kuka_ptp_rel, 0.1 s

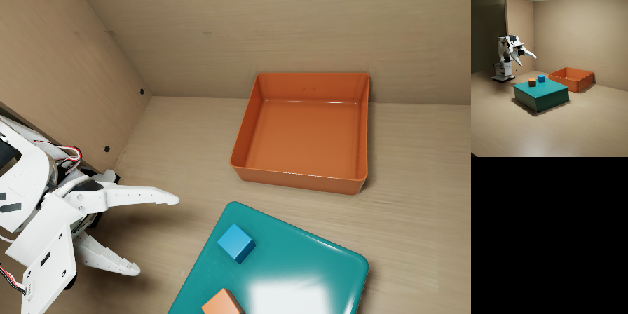R joints 21 -27 25 44 72, 239 -82 159, 71 -28 -65, -55 -80 -25, 69. Camera 403 -98 396, -33 46 -82, 94 25 -24

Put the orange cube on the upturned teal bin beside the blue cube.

PTP_REL {A1 0.07, A2 0.18, A3 -0.16, A4 -0.03, A5 -0.01}
GRIP(68.8)
